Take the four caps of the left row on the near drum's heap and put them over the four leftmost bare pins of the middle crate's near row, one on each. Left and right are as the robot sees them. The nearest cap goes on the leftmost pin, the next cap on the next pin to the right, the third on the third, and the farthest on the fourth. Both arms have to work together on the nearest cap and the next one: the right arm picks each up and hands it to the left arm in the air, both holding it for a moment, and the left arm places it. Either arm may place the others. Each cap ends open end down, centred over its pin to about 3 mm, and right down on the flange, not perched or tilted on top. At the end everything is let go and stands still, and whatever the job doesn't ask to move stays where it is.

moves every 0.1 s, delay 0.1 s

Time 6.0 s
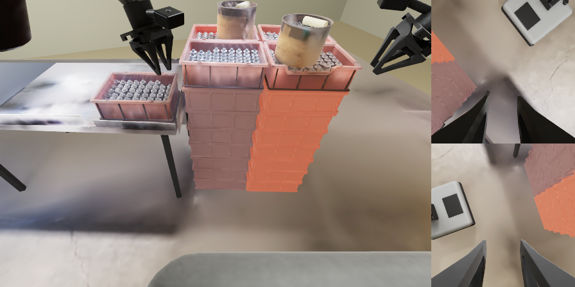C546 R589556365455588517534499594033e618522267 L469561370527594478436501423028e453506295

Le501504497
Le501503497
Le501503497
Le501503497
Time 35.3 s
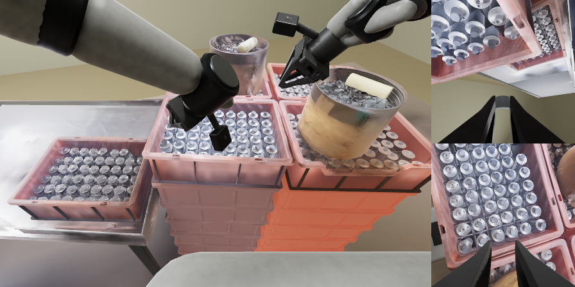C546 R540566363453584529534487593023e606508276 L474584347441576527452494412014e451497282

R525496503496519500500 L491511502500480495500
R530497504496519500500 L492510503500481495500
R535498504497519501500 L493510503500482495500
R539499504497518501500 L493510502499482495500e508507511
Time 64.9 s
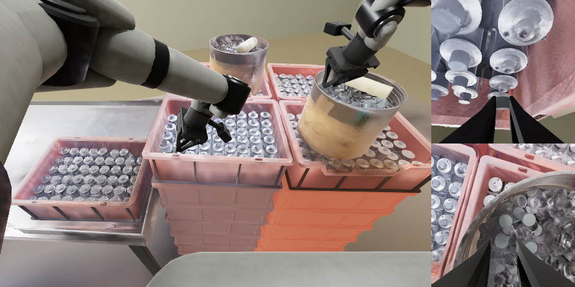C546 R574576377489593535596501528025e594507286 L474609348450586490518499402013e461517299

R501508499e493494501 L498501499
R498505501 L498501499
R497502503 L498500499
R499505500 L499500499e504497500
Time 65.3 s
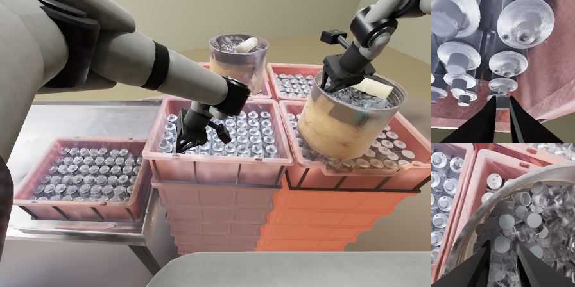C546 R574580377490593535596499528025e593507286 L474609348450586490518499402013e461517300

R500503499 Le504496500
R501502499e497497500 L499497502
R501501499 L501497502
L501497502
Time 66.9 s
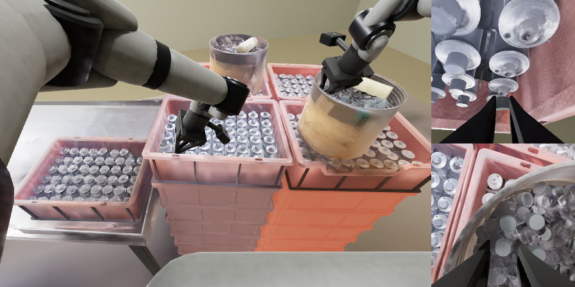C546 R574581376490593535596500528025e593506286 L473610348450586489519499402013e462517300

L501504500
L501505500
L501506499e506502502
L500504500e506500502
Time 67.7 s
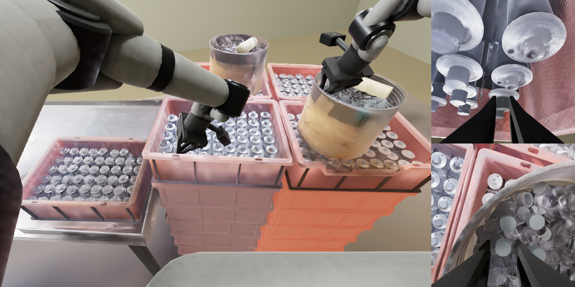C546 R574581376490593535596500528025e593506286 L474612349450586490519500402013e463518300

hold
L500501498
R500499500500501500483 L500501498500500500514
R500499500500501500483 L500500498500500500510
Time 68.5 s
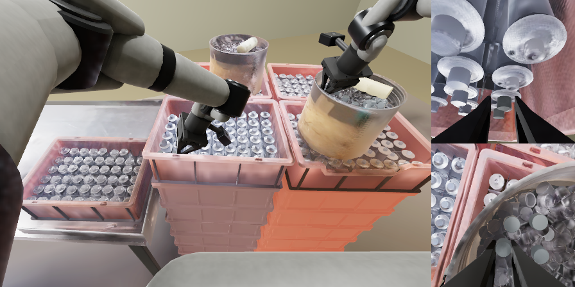C546 R573581376489593534596501528014e593506286 L474612349450586490518500402023e463518300

R501499500500501500504
hold
hold
hold
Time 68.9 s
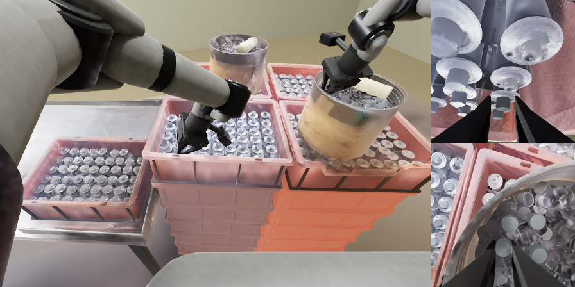C546 R574581376490593535596500527014e592506286 L474613349450586490518500402023e464518300

hold
R501489500 L504488501
R501480500 L508477502500500499500
R498468500500497500500 L509465503501499497500
R492461500501495501500 L508462502501499496500
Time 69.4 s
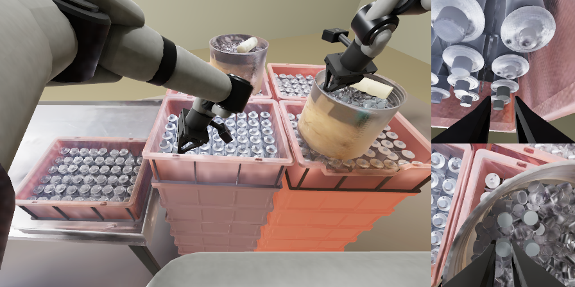C546 R574576376490594533596500528014e592504285 L476606348451587491518499402023e463514298

R484463500501490500500 L497464501501499495500
R475469498501486500500 L487469500501499495500
R467480495500483500500 L474477496500498495500
R462488492500482500500 L469482495501499494500
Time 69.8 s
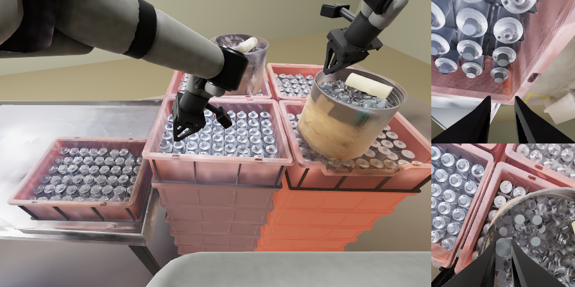C546 R566564375484593533590500543014e590500284 L472595348456589491518499402023e458506292

R472493494500487500500 L475489496501499496500
R474496494500488500500 L474490497501499496500
R470498492501485500500 L471491496501500495500
R469499492501486500500 L469491495502498496500
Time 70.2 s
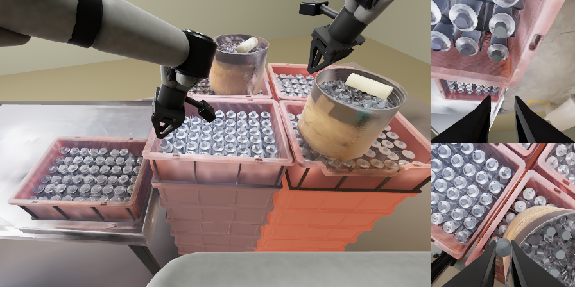C546 R554563372478593529580500560014e589498283 L462592345463592492517498401023e449502285

R470502492500488500500 L468492495502498497500
R468506492500487500500 L471492494501500496500
R468508490500486500500 L469491495501499496500
R467511490500487499500e499506508 L468490496501499497500
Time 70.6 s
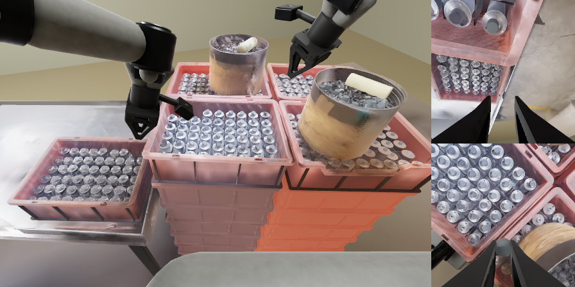C546 R540566368473593524567500575014e587499285 L448590342469595492519498402023e440499275

R468513490500488499500e499508510 L470491496502500497500
R466516489500488500500 L469491496502499497500
R480510494500492500500 L479493498
R480509495500492499500 L479493498501500498500
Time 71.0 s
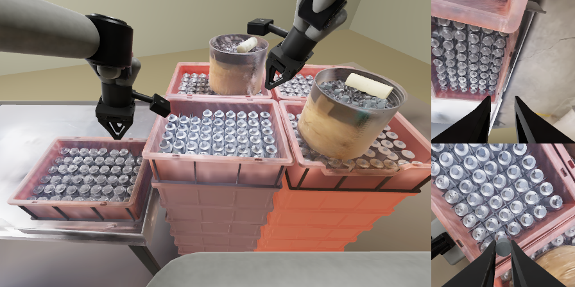C546 R530571364470593520556500583014e586501288 L440588340473596493520499402023e435498268

R474512493500490499500 L475492497501501497500
R465515489500487500500 L466490495501498497500
R475511491500491500500 L475492497
R477510492499491500500 L481494497
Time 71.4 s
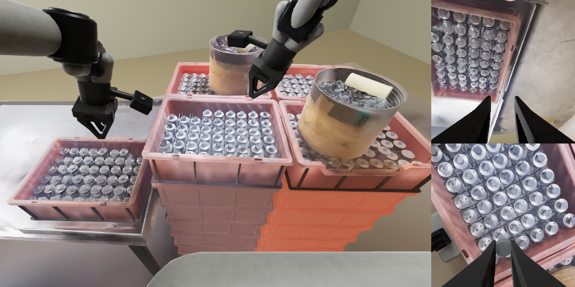C546 R520575361468593517545500589014e583503291 L431586339477597495520499402023e432498262

R473512492500489500500 L482494497500500499500
R466516488500488500500e491512514 L479493496500500498500
R476511491499492500500e495510510 L482493497
R476509492499491500500 L488495497
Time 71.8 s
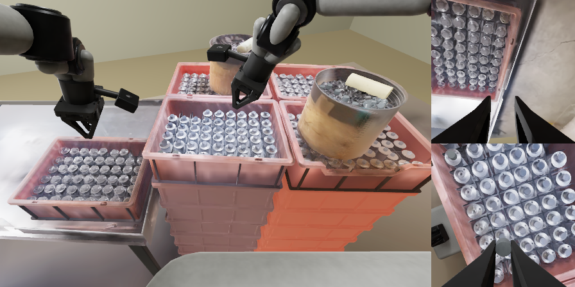C546 R509582357466593511532500595015e579507295 L425585338480598495519499402023e430498259

R473510492500489500500 L491496498500500500500
R466513490500488500500 L489496498
R476510492500492500500 L490496498
R478511492500491500500 L493496499
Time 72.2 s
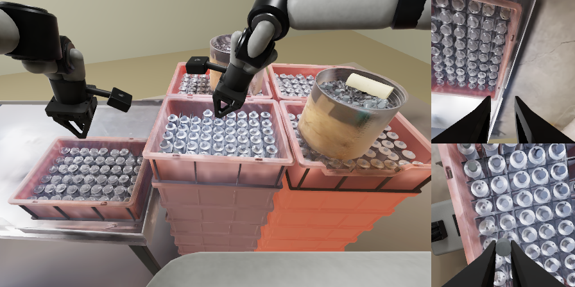C546 R498586354465593507519500598015e574510299 L423585337480598496519499402023e430498258

R474513493500488500500 L496497499
R469517490499487500500 L496497499
R468520488499486500500 L496497499
R473521491500487500500e486517511 L496496500
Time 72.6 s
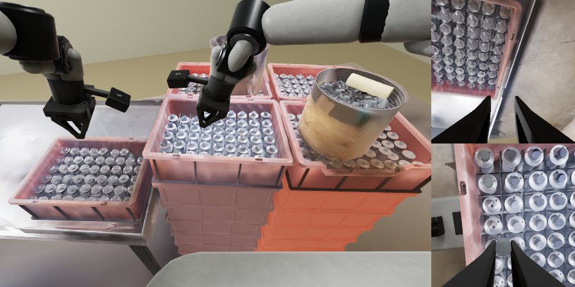C546 R488592352464593502504499600015e569513302 L423585337480598495519499402023e430498257

R483516493500491500500e491514508 L497497500
R488515495499494501500 L499498500
R492514499500495500500
R495516498500495500500
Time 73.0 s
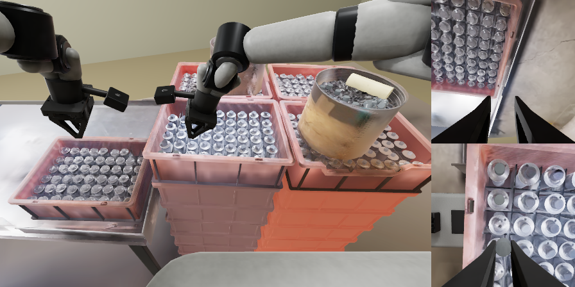C546 R483599350464593499495499600015e565518304 L422584337480598495519499402023e430498257

R497511497499497500500
R498507499
R499507500
R499508499
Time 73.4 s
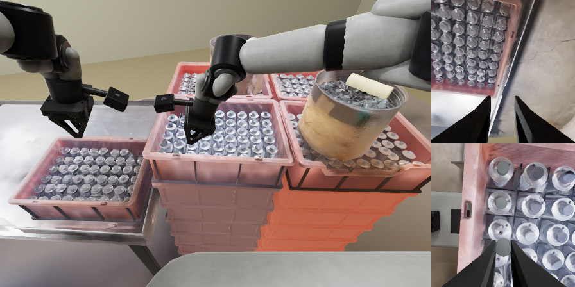C546 R482603349464593497493500600015e564521305 L422584337480598495519499402023e430498257

R499508500
R499506501
R499506502
R499506502
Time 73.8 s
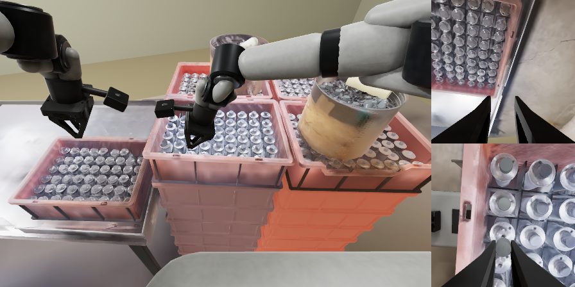C546 R482606349464593496492501600015e563522306 L422584337480598495519499402023e430498257

R499503502
hold
R500499502
R500499502
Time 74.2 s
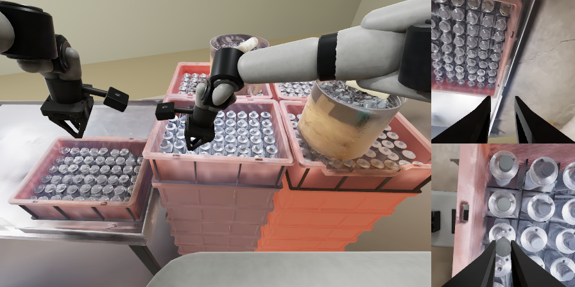C546 R482607349464593496492501600015e563523306 L422584337480598495519499402023e430498257

hold
hold
hold
R499501499
R499503498
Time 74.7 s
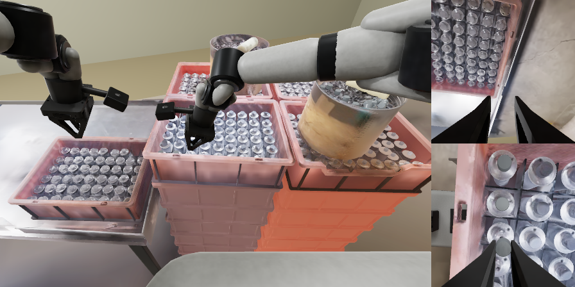C546 R482608349464593497492500600015e563524306 L422584337480598495519499402023e430498257

R499505497
R499506497
R499504498
R499503499
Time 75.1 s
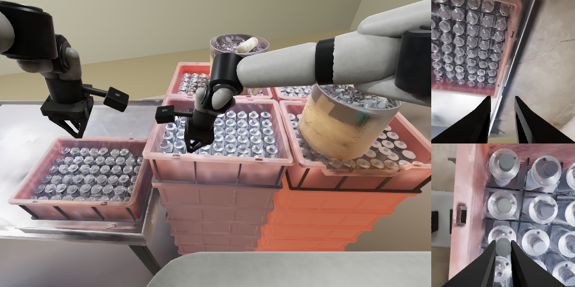C546 R482610348464593497492500600015e563525306 L422584337480598495519499402023e430498257

R500502500
R500502499
R501502500
R501502500
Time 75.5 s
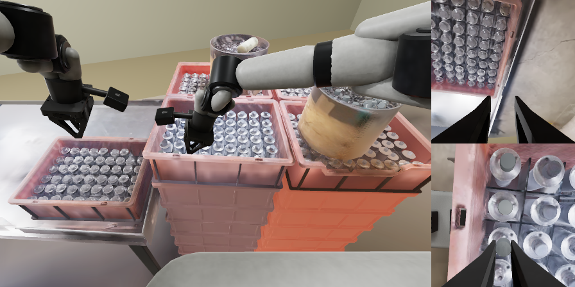C546 R482611349464593497492500600015e563526306 L422584337480598495519499402023e430498257

R501503500
R500503500
R500504500
R500505499
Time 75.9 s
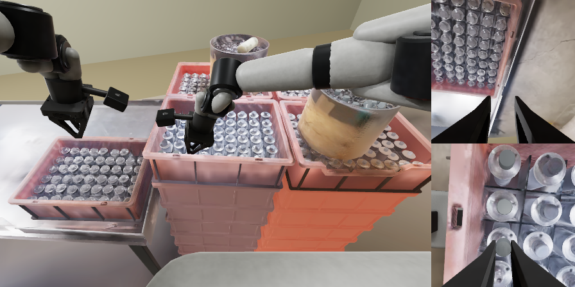C546 R482612349464593497492500600015e563526307 L422584337480598495519499402023e430498257

R500503499
hold
hold
hold
